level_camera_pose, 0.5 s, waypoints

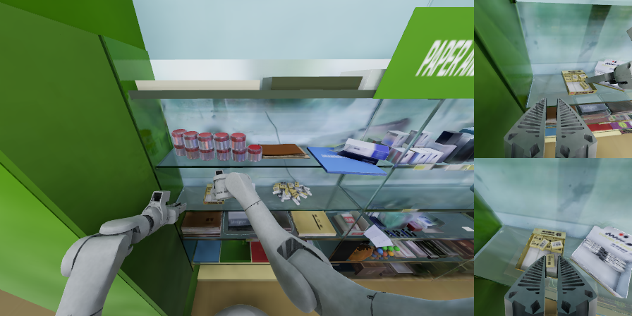R -104 577 579, -16 75 64, 97 1 23, 28. L -280 540 461, 8 59 81, 100 0 -10, 25. Base. Camera 638, 0 50 87, 100 0 0
R474644395484575564597501523028 L430635365508559581600500490025 B500500500

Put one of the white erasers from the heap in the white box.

R495638390481560578596497526029 L430635365507559581600500491025
